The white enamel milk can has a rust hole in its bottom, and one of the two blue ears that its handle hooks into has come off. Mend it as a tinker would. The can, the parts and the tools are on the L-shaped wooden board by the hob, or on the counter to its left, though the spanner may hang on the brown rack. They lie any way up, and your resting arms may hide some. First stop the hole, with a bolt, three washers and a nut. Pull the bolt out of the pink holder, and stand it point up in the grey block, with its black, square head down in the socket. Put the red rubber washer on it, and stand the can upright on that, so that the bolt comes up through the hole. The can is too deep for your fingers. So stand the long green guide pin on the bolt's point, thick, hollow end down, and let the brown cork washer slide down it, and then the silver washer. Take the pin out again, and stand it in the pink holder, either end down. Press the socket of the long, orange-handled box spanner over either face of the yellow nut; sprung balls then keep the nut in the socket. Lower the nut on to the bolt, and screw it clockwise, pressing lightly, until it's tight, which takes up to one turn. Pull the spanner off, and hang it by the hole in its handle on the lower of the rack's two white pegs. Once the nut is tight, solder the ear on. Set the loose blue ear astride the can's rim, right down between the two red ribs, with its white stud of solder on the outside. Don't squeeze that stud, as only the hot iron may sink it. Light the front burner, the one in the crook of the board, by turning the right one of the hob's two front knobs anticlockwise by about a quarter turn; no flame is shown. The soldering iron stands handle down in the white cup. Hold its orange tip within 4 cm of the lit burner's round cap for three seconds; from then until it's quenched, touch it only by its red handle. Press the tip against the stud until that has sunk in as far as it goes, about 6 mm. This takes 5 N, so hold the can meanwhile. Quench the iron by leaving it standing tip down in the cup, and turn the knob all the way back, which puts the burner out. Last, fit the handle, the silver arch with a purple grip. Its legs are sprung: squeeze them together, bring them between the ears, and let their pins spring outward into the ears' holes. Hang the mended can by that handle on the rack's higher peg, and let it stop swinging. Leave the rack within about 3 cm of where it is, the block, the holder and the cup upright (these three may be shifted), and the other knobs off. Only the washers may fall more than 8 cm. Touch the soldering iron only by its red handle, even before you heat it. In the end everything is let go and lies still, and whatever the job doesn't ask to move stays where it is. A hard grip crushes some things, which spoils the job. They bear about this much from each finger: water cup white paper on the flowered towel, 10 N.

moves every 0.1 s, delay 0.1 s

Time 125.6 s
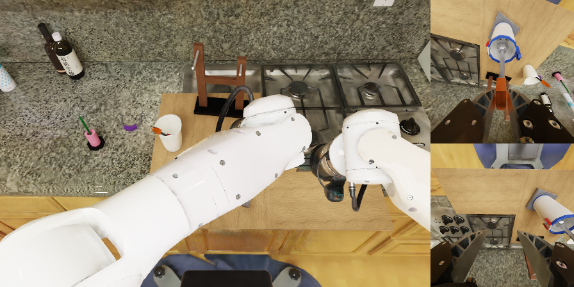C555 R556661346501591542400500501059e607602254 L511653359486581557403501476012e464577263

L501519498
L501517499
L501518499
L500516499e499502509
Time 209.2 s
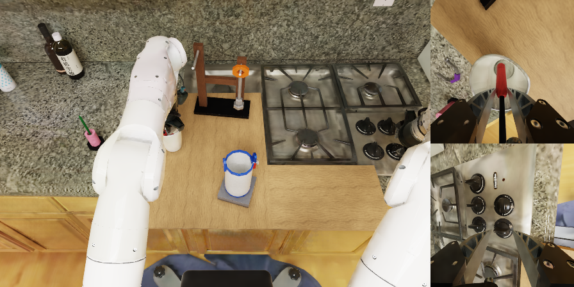C555 R630696383508592538500539408043e579602299 L455692394488599501571509430020e462613315

R480485494504497504500 L500486500503503499490
R474481492506495506500 L501479499503505499490e504484490
R462473486509492509500 L501470500504509499490e503479485
R456466483511492511500 L499454501509512499490
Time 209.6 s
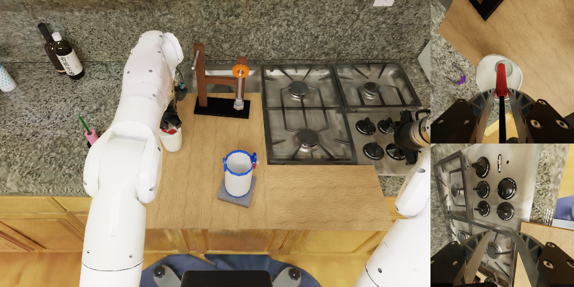C555 R618688379495588547503547412043e577593289 L456684393490599507564511424020e462605309

R454466483511492511500 L502449500510514497490
R461471485509492509500e511482456 L512464496510511496490
R468475487508493507500e516489458 L517483495509509496490
R469476489508494509500 L521493491507510496490
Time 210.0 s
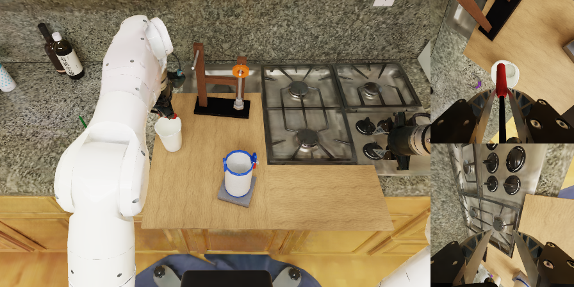C555 R603677373479580557506559419043e578585275 L459670393497598522551520417020e460593299

R480486493505497506500 L512494494505505497490
R482486493505497505500e513499474 L513495494505505497490
R475483490506495506500e517501467 L517495494507508496490
R468477490508494508500 L521493492508509496490
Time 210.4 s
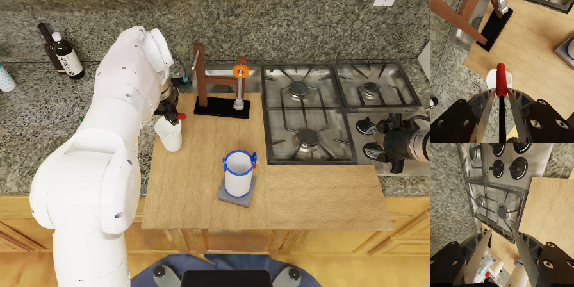C555 R594670369469573561505565424043e582583264 L465668391504595530544526414020e459587291

R480485494505496505500 L513495494505505497490
R481486492504496505500e514506477 L514495494505506497490
R476482489506495506500e518509470 L517494495507508496490
R468477489508494509500 L521493493508509496490
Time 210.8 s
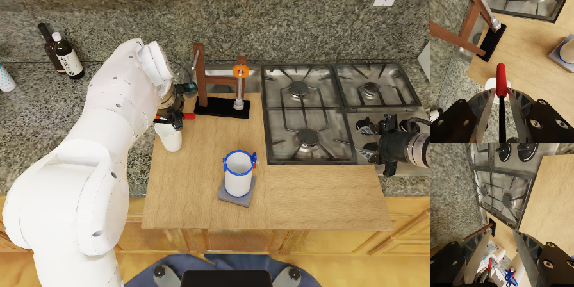C555 R585664365460566564505571430043e587584254 L471667389511592538536532412020e457582284

R480485494505496506500 L513495495505505498490
R482487493504496505500e513510480 L513495494505505497490
R475482490506495506500e516514474 L517494495507508496490
R468476488508494508500 L521493492508509496490
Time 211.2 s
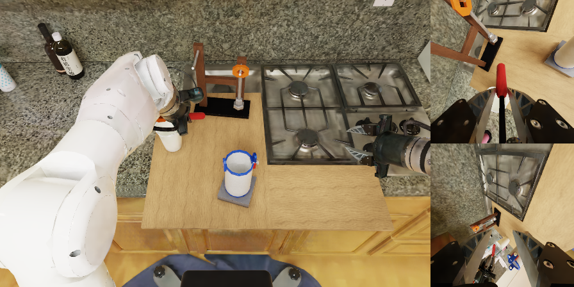C555 R576658362450557566502576436043e591588245 L478665387519587545529538412020e455580278

R480485493505496505500 L513495495505506498490
R481487492504496504500e512513484 L513495494505506497490e489497491
R475482489506495506500e515517480 L517494495507508496490
R468476488508493508500 L521494492508509496490
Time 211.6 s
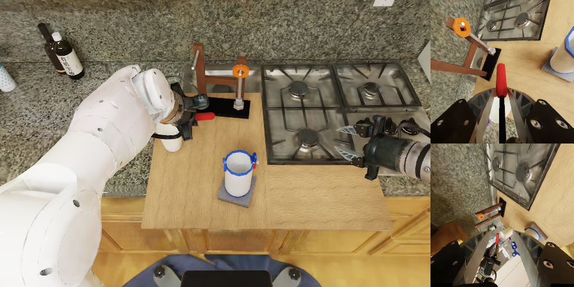C555 R567651358443548566500581442043e595592237 L484664385528582550522545414020e452578273

R481486492505496505500 L513496495505505498490
R481487492505496505500e511515488 L515495494505506497490
R475482489506495507500e514519486 L521492493509510495490
R475482490506494506500 L519493492508509496490
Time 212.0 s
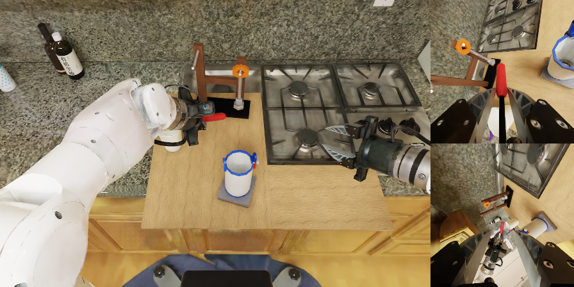C555 R557645354435537566497586448043e599597232 L491662382538575554515553417020e449577270

R488490495503497503500 L521493491509510496490
R496497498 L528491490511513495490
R499499499e508510497 L531492488512513494490
Re509512497 L531491488512513494490
